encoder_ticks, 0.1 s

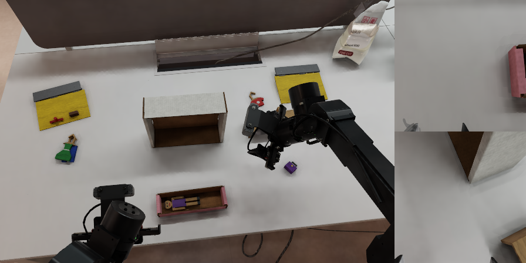R joints 6 124 107 -51 -30 -55, 489 -164 98, 25 54 -81, 92 -40 2, 56. L joints -33 83 55 -34 -22 -28, 313 165 99, 54 5 -84, 1 -100 -6, 26. Camera 155 7 756, 50 -3 -87, -8 -100 0
2117,3460,3267,1471,1701,1418,56,1676,2992,2671,1661,1793,1731,26

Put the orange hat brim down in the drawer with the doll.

2078,3487,3323,1465,1693,1447,57,1676,2992,2671,1661,1793,1731,26
